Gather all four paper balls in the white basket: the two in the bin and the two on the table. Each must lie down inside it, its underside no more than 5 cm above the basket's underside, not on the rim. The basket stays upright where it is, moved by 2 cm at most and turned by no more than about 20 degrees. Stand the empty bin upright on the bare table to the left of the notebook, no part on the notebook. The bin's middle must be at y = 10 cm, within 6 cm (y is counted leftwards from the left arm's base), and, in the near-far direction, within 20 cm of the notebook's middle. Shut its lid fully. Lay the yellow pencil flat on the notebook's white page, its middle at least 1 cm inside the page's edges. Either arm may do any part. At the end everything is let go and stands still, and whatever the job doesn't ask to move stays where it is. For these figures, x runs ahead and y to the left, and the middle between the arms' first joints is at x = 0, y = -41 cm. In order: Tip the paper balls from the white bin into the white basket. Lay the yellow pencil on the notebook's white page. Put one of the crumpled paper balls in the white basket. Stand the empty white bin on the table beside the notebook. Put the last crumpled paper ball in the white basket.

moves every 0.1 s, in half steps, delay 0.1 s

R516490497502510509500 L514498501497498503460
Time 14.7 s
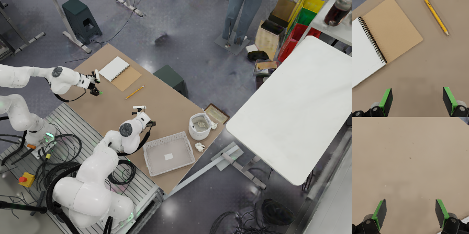C564 R454836401517585550598483496083e414728274 L369840471544587525532511406083e257729407

R532482494507518518500 L531494503495496504460
R552474494510528531500 L552498504491492508460
R556476490512536539500 L559504506489490509460
R568476491513544547500 L563510507489488512468
R568474491513550554500 L567508509487486513478
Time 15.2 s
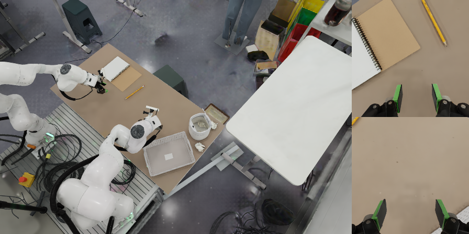C564 R466831399510584553595508470083e418728272 L379840471538590521537506407046e265729411

R566476492512550558500 L567510509486484514487
R565478493510550556500 L570512509484484516500
R564482496506550557500 L569514508486484517500
R561486496504550559500 L570512507486482517500
R564484496503550560469 L569512508486482517500
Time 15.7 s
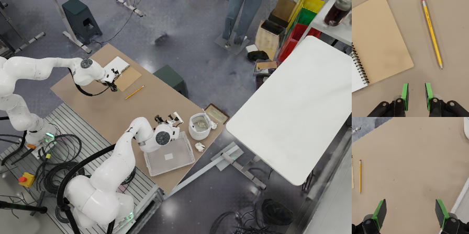C564 R484826396494580559553553434083e424728273 L397844473523596513550500413029e283734421

R563484495501550561469 L566514508488484517500
R560486494497548562472 L565514509490484516500
R563486495497546562482 L563512505490484516500
R567486494494544562491 L558512507490486513500
R567486494493544563500 L556514508492488512500
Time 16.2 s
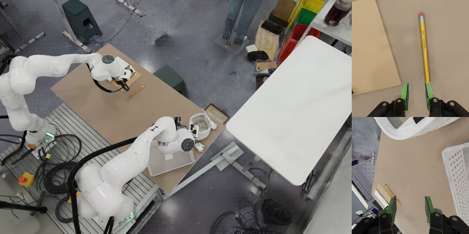C564 R500823393478573565483563424051e429729282 L413848474508600504562498422029e301745430

R570486494488542564500 L549514506495492509500
R571488495490542566500 L542514504495492509500
R575490493489538561500 L529510504498494507500
R575494493488534557500 L521512506498496504500
R565496493487526547500 L511506504
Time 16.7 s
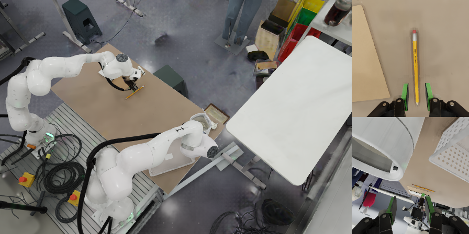C564 R519820390465563569427528438051e439735298 L423852475501600500568499426029e313756434

R557500497491520539500
R540508498495514528500
R530514499495510522500
R513510503496506511500
R504502505
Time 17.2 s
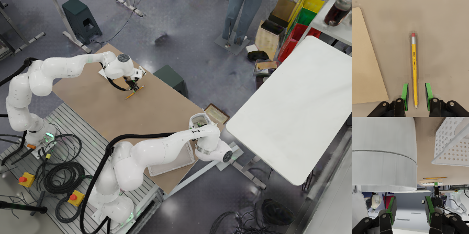C564 R530823388459558571414500449051e450742308 L424853475500600500568500427029e314758435

R498494504
hold
hold
hold
R486512509 L498522501500502500500
R471524519500502500500 L495546504500504500500
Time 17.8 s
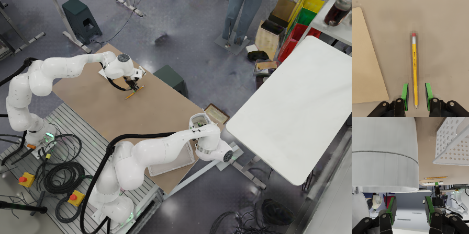C564 R530823389459557571414500450051e450743309 L424853475500600500568500427029e314758435

R468538524 L498552504
R478540523 L503538503
R490532516 L501514502
R496528514 L500510500
R499514508502502499460 L501512502
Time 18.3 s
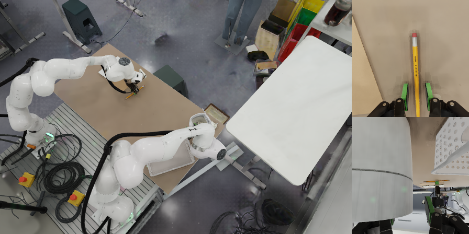C564 R524831394459558571413499450051e448743310 L423861475500600500567500426029e316760436

R501504502502502499460 L501512502
R502500499500502500460 L501508502500500500471
R500498500500500500461 L501506502500500500471
R500502500500500500471 L501506502500500500474
R500502500500500500480 L501508502500500500483
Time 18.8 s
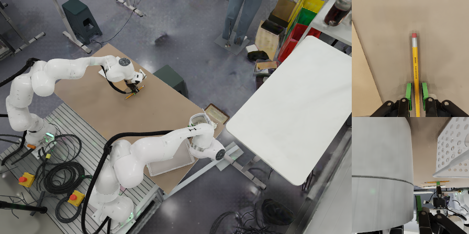C564 R524833394460558571413500451014e448743311 L423862475500600500567500426012e316760436

R500502500500500500490 L500506500501502502493
R500502500500500500491 L500506500500502500493
R500502500500500500491 L500506500500500500493
L500506500
L500506500
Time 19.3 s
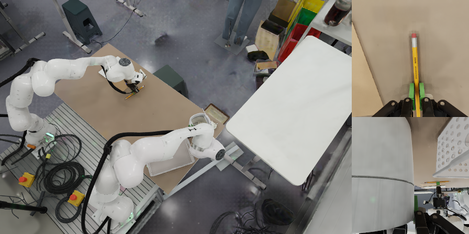C564 R524833394460558571413500451009e448742310 L423862475500600500567500425007e315759436

L500506500
L500506500
L500506500
R499462498 L495476507
R499420498497498500491 L492446512
R495390491485496491491 L466426541
R493394485474494485491 L444432564
R482412476464494478491 L425466588
R478412467460494476491 L423484592
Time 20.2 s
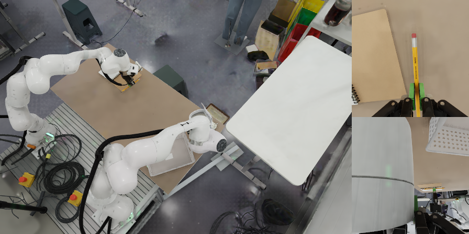C564 R523815392463569562414500448009e442737303 L415849486500600500567500426007e310754437

R468420443457492473491 L422498591
R458434431459492472491 L423502592
R452472420457492470491 L422510593
R449488420458494468491 L424514594
R451508419458494468491 L426520592
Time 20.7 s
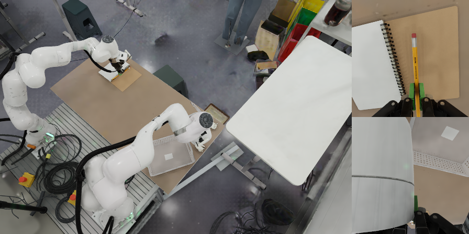C564 R514801379477592531419499442009e432730288 L396849509499600500567500426007e302751442

R453514422459492466491 L427524591
R456526425459492464491 L439530579
R457530426461492462491 L450534568
R459536425462492461491 L478532533
R462538425464492462491 L499528508
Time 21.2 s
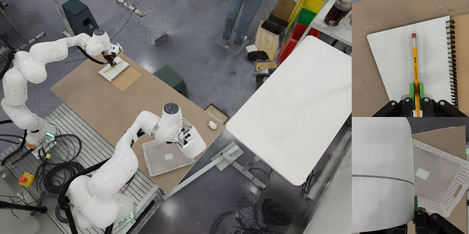C564 R500809357508599489425498434009e423728270 L377857532500600500567500426006e298753450

R461542428462492461491 L509514495
R462544433465492461491 L503504497
R465550433466492458491 L498498501500500500518
R465552433467492460491 L500498500500500500518
R469554440468494461491 L502472499500500500518
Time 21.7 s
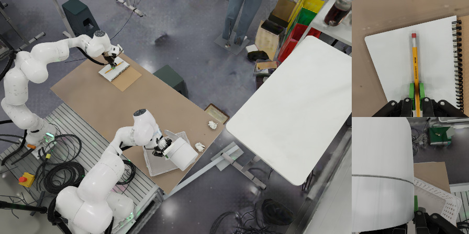C564 R489823338540582459430498428009e416729264 L378860532500600500567500426011e298754450

R472554450471494462491 L502444499500500500509
R483536483472496463491 L510414474
R489518509475498466491 L516408450
R496502524480500473491 L522438442
R497502518482502476491 L516466453
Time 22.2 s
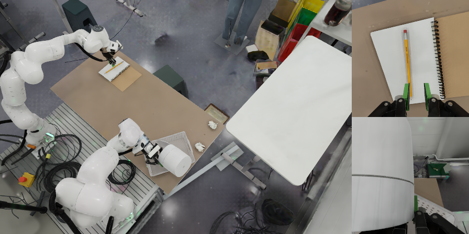C564 R483834330561556444433498426009e415728274 L380845527500600500567500426025e296749446

R496502511487500477491 L506496479
R496500514487500477491 L503500495
R496498514488500479491 L500498503
R496496514486500480491
R497486515486500480491
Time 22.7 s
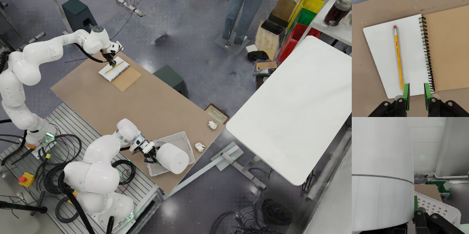C564 R481837333569533436432498426009e418730294 L382841521500600499567500426025e295747443

R496478514486500480491
R496470514486500480491
R496468514488498479491
R496476511494498487491
R501488507
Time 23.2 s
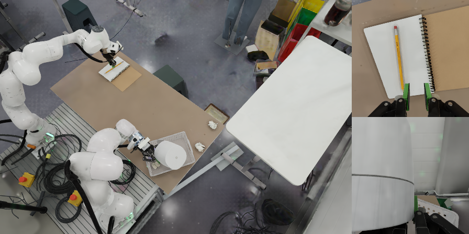C564 R479833335573513433433498426009e419733305 L382841522500600500567500426025e295747443

R504492505
R503492503
R503492503
R503492503
R503494503
hold
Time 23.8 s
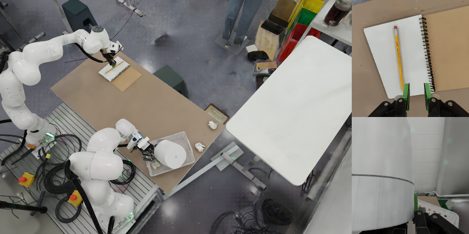C564 R479832335573513433433499426009e419733304 L382841522500600500567500426025e295747443

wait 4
R495472504506500508491
R492444509514502514491
R476420525524502526491
R464424538527502532491
R448446556529502535491
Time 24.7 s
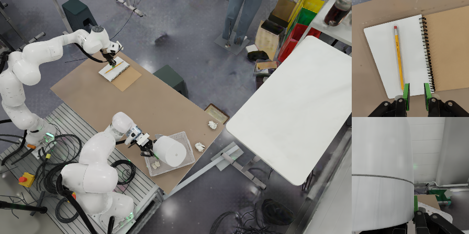C564 R476820339570530435432500427009e416729291 L382841521500600500567500426025e295747443

R441460567532502536491
R438476572533502537491
R438480569535502539491
R440490568535502539491
R441496570538502539491
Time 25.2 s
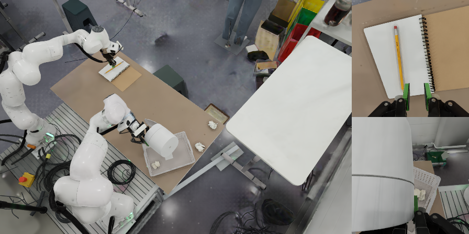C564 R461811357553568449431500428009e413728279 L382841521500600500567500426025e295747443

R440502568538502539491
R442504568538502539491
R441506567538502539491
R442508568538502539491
R441510567539500538491
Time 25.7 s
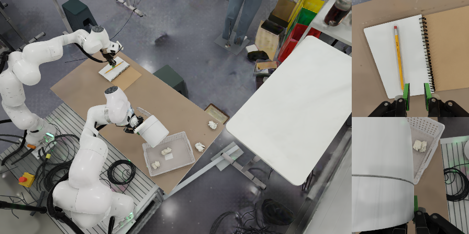C564 R448811373526593474429500429009e414728274 L382841521500600500567500426025e295747443

R443512566539500538491
R441514567540502539491
R442514568540502539491
R441516570539502538491
R437518571539502538491
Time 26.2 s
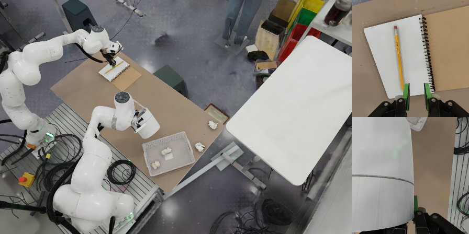C564 R432815392489599511428500431009e416728270 L382841521500600500567500426025e295747443

R439518574541502536491
R440522575541502536491
R437526578539502535491
R437526581538502536491
R443528578535504533491
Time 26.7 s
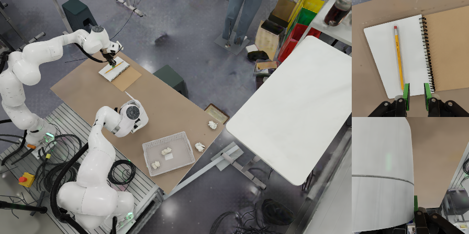C564 R415820410460581542427500432009e419728274 L382841521500600500567500426025e295747443

R448530575534504529491
R459532563528502521491
R465534555522502518491
R486534533512502511491
R497532515507502505491
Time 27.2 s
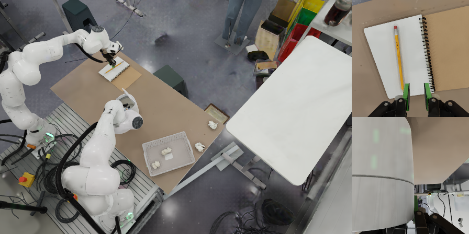C564 R403829425445559559426500432009e418729290 L382841521500600500567500426025e295747443

R504516502
hold
R504498502500502500540
R501498502500502500540
R501498502500502500539
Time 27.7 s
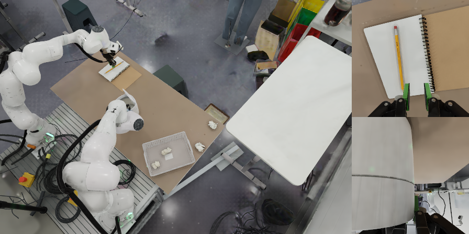C564 R403832427445558560426500433015e418730294 L382841521500600500567500426025e295747443

R502502499500502500530
R502502499500500500521
R499500498500500500512
R499500498
hold
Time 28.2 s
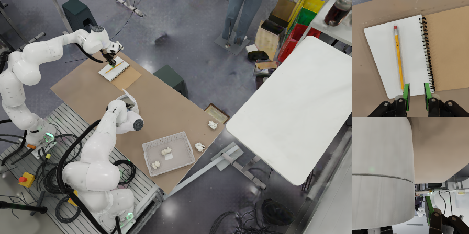C564 R403832427445557561426500433050e418729293 L382841521500600500567500426025e295747443

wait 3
R513464484
R527430467
R554426443499496493500
R566456430497492487500
R589488429495488481500
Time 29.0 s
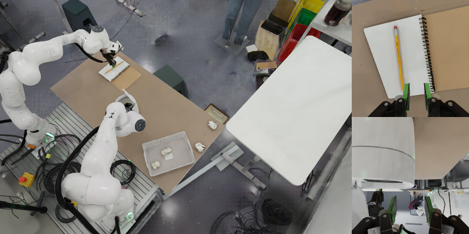C564 R408821421446558561426502433050e421728282 L382841521500600500567500426025e295747443

R604486435496488477500
R618492436494486474500
R615498438493482472500
R619506446490480472533 L502488475503502497517
R624508449490480469533 L506474451503502495517
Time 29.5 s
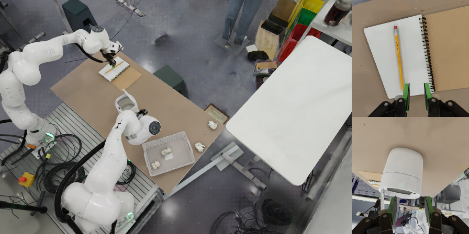C564 R438818402454573551438516423051e423728269 L382841521500600500567500426026e294746442

R625514451489478468530 L509462417506502492514
R624518455489476471521 L510464406508502491505
R625520456489474471512 L514472400511502488500
R626522458486474470500 L515474402511500488500
R625524459486474470500 L513472403511502485500
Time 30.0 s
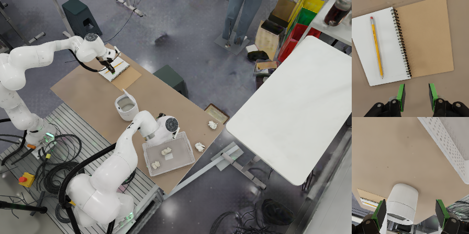C564 R471822390468588536462523410083e425728274 L386832499508599507565500424041e285736429

R626526461485472473500 L515472402511502485500
R629530461485472476500 L516476401511502485500
R627530462484474477500 L519478401513502487500
R624532465484474477500 L525478404513502487500
R621536465483474480500 L523478406511502485500
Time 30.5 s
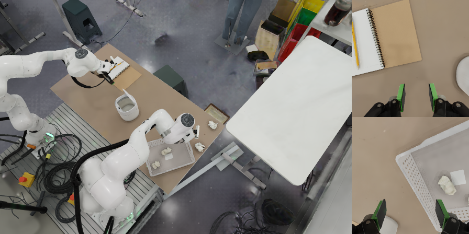C564 R503829379484597518491517402083e430730289 L391825473521596517563500422041e273731415

R620540466485476482500 L527480405510502487500
R621544467484478484500 L529484406510502490500
R612550472486480486500 L536488415508500491500
R605556476487482487500 L540492426506500492500
R568552485491488492500 L534500454506500495500
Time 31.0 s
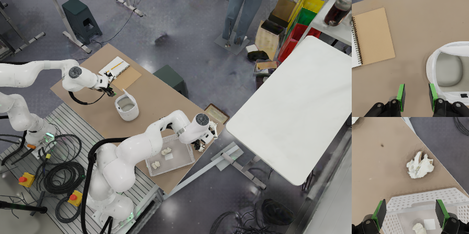C564 R533841371497600503513504401083e439737306 L399820449531592524561500421041e267729407

R538546492495494497500 L530504470
R511522501 L518502493
R507508502 L507500499
hold
hold
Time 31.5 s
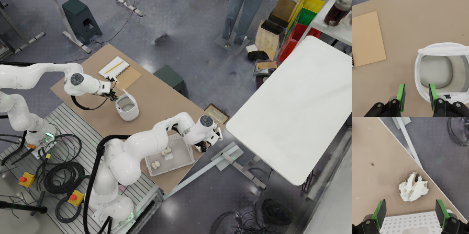C564 R541848369500600500517500401083e443741312 L404820443533591526561500421041e270730407

hold
hold
hold
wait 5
R495522494 L512522508
R491546489 L523542515499502498500
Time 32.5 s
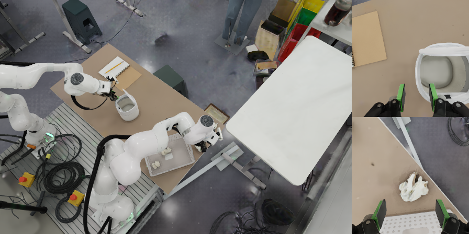C564 R540849369499600500517500401083e444742313 L404820443533591526561501421041e271730408

R494564489 L532558520
R496562495 L529556520
R500542500 L519538513
R500530500 L515526509
R500512500502498499460 L507512505502500499460
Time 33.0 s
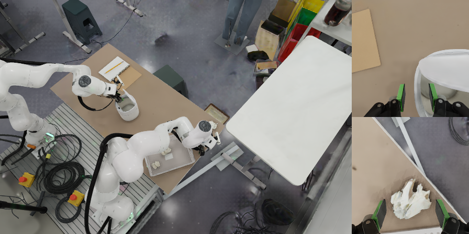C564 R539862367499600499517500401083e445744316 L409833447533591525561500421041e279732413

R500504500502498499460 L504504502502500499460
R500500500502500499460 L503500500502500499461
R497500500500500500460 L500500500500500500471
R497500500500500500460 L500502500500500500481
R499500498500500500460 L502502499500500500490
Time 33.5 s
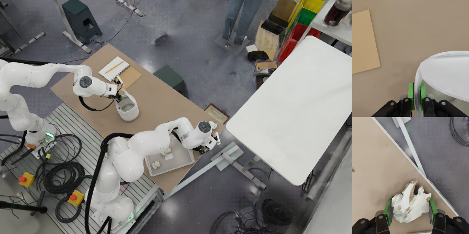C564 R539863367499600500518500402059e446745316 L409834448533591526561500420009e280732414

R499500498499500498460 L502502499500500500493
R499500498499500498460 L502502499500500500493
R500500500500500500460 L502502499500500500493
hold
hold
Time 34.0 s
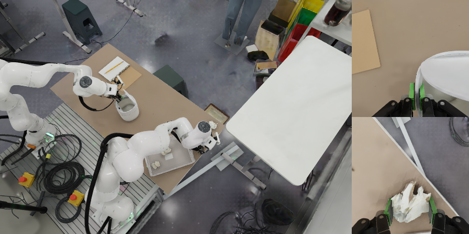C564 R539863367500600500518500402057e445744316 L409834448533591526561500420007e280732414

hold
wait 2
R500458500 L485484520
R500416500 L469466538
R492370496 L438452575
R486364493 L417454594
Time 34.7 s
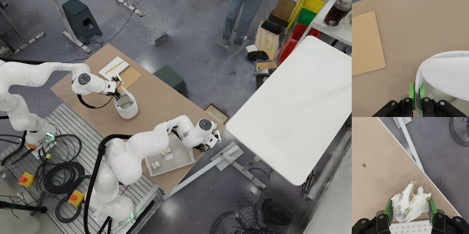C564 R539852368499600501518501402057e443741312 L406830453533591526561500421007e277731413

R478370492 L410466601
R474372493 L415470601
R453382490 L417470597
R437394487 L415470599
R425452484 L414474600
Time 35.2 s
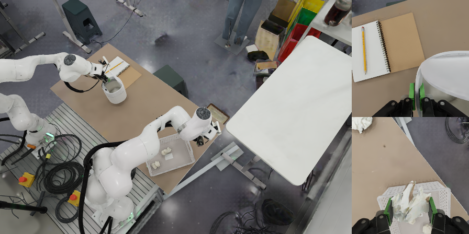C564 R531818367499600501518501402057e436733297 L384822480533591526561501421007e264729410

R422498484 L415474599
R428570485 L415478599
R434602487 L415478599
R451628488 L417482600
R465630492 L417484600
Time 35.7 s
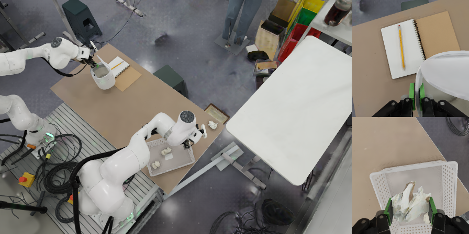C564 R513828363499600500518500402057e429729285 L362818506533591526561501421007e258729411

R480630498 L416490603
R488632502 L419492603
R497602503 L419498603
R500572503 L420502600
R500526503502500499518 L420518600
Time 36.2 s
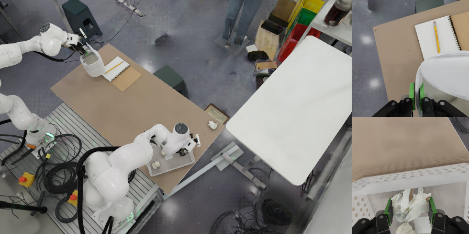C564 R508858362499600499518500402057e432731295 L339817533532591526561501421007e259730418

R500508500500500500518 L423528598
R500500500500500500518 L442552577
R500500500500500500511 L459566557
R501464502500504497500 L485558526
R504426502499508496500 L496540511
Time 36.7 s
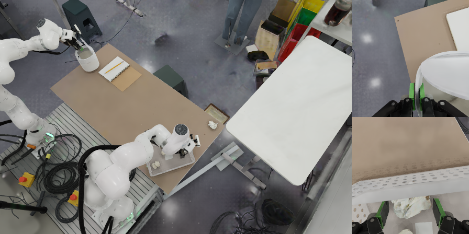C564 R509860363500600500517500402075e432732296 L323830552532591525561500421007e267732429

R517392514495516494500 L502510499
R531390529494522492500
R561422558493526488500 L500496500500500497530
R576446572493530488500 L500494500500500497530
R594480583491532486508 L500494500502502499530
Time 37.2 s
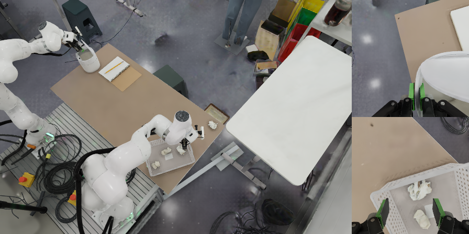C564 R518837371507600497499497400075e432732294 L323834553533591526561500421012e269733431

R595492590494534487508 L497498500500500500520
R595508590497534484506 L499502498500500500511
R594516586497532484500
R590526584497530484500
R589530582497528487500
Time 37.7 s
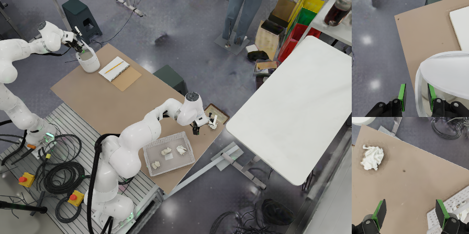C564 R541838393519598490469496405083e442747321 L323833553534591526561500420037e269733431

R582536577498524488500
R577536571500522490500
R557532554501516492500
R539528538501510494500
R514510517
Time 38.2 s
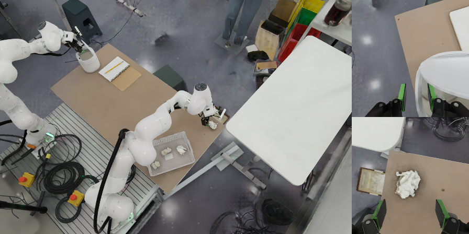C564 R560848410526595485451499413083e454771337 L323833553534591526561500420037e269733431

R502500506
R497496500
hold
hold
hold
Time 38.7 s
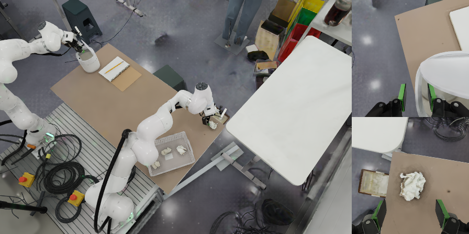C564 R561849411526595484450500413083e457775338 L323833553534591526560500420037e269733431

hold
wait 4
R508520491501500504500
R516540482504500507500
R520558481504498507500
R520560486504498505500
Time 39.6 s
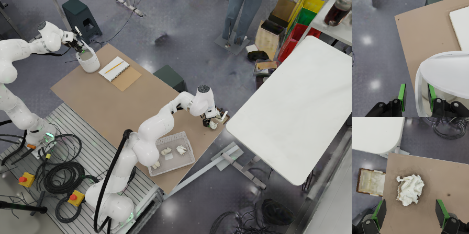C564 R563853408524596485450499414083e458776338 L323833553534590526560500420037e269733431

R509546498
R507532499
R506514501501500502460
R501506502501500502460
R503502503500500500460
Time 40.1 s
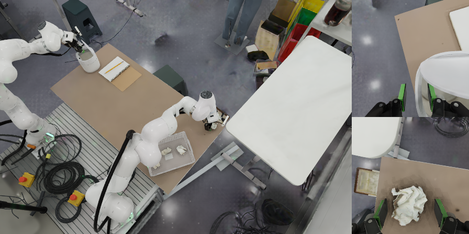C564 R565862407522597487450499413075e460779338 L323833553534590526560500420037e269733431

R500502503500498500460
R500502503500500500460
R501502502500500500460
R500504500500500500460
R500504500500500500460
